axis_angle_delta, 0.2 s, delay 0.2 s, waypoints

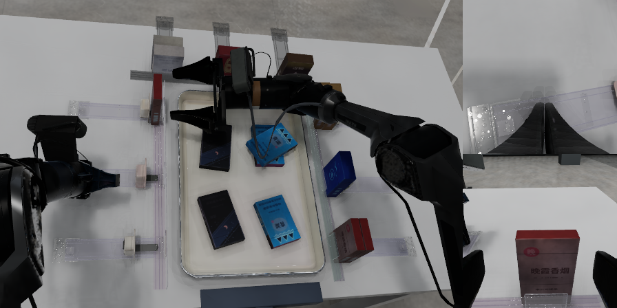R 437 119 87, 3 99 -14, 100 -3 1, 82. L 309 266 17, 45 -31 -84, -16 -95 27, 0. Camera -8 199 719, 45 -23 -87, -9 -97 21

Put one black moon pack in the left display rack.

right position: -3.5 0.4 4.5; rotation: -0.36 -0.85 -0.38 10.5; gripper: 8.3
left position: -0.8 0.1 -0.8; rotation: 0.42 0.87 -0.26 2.0
